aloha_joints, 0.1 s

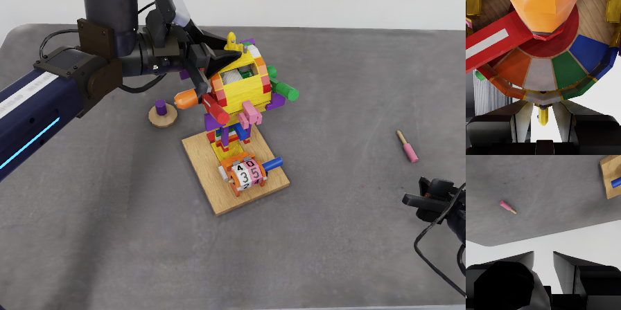R joints -6 36 45 -44 -5 9, 239 -314 228, 81 0 -59, 13 98 17, 24. L joints -23 100 90 -8 41 12, 425 -5 314, 38 -89 -26, 91 41 -5, 21. Camera 8 -2 700, 51 -2 -86, 0 -100 2
[-0.403, 1.745, 1.565, -0.140, 0.717, 0.201, 0.24, -0.110, 0.636, 0.789, -0.760, -0.081, 0.149, 0.28]

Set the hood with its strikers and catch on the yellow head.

[-0.404, 1.745, 1.565, -0.140, 0.714, 0.201, 0.00, -0.165, 0.832, 0.858, -0.709, -0.122, 0.028, 0.35]
